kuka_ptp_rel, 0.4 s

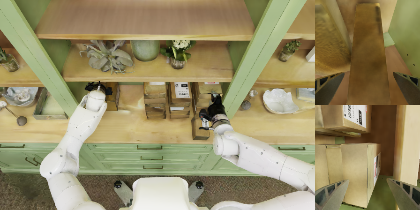R joints 47 -19 -68 -129 25 43 -19, 561 -268 279, 96 0 -28, 28 0 96, 60. L joints -152 49 152 -63 121 -41 -20, 743 349 153, 80 18 -58, 4 94 35, 75. Camera -3 3 1085, 54 0 -84, -1 -100 -1

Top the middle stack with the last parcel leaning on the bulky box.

R: GRIP(60.4)
L: PTP_REL {A1 -1.15, A2 0.58, A3 1.96, A4 1.85, A5 -0.79, A6 1.25, A7 0.54}
L: GRIP(76.1)
